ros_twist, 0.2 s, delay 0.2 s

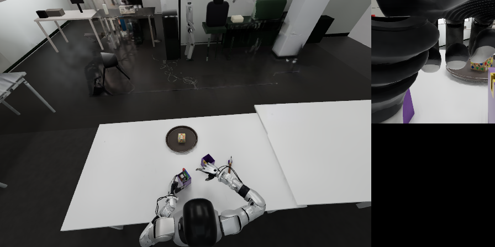R 282 -71 116, 2 41 -91, -69 -66 -31, 72, tips -14 -60 135, -14 -148 128, 4 -79 86, 19 -84 84, 33 -87 74. L 264 69 60, 46 -80 -39, 87 50 0, 69, tips -18 59 138, -20 143 132, -1 79 85, 14 83 83, 28 83 77. Camera -73 42 1062, 64 -2 -77, -6 -100 -2

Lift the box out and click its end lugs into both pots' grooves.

right_twist: {linear: {x: -0.002, y: 0.046, z: 0.009}, angular: {x: 0.45, y: 0.50, z: -0.08}}
right_gripper: {position: 0.075}
right_thumb: {thumb_x: 0.000, thumb_y: 0.000, thumb_z: 0.000}
right_index: {index_x: 0.000, index_y: 0.000, index_z: 0.000}
right_middle: {middle_x: 0.000, middle_y: 0.000, middle_z: 0.000}
right_ring: {ring_x: 0.000, ring_y: 0.000, ring_z: 0.000}
right_little: {little_x: 0.000, little_y: 0.000, little_z: 0.000}
left_twist: {linear: {x: 0.000, y: 0.000, z: 0.000}, angular: {x: 0.00, y: 0.00, z: 0.00}}
left_gripper: {position: 0.027}
left_thumb: {thumb_x: 0.000, thumb_y: 0.000, thumb_z: 0.000}
left_index: {index_x: 0.000, index_y: 0.000, index_z: 0.000}
left_middle: {middle_x: 0.000, middle_y: 0.000, middle_z: 0.000}
left_ring: {ring_x: 0.000, ring_y: 0.000, ring_z: 0.000}
left_little: {little_x: 0.000, little_y: 0.000, little_z: 0.000}
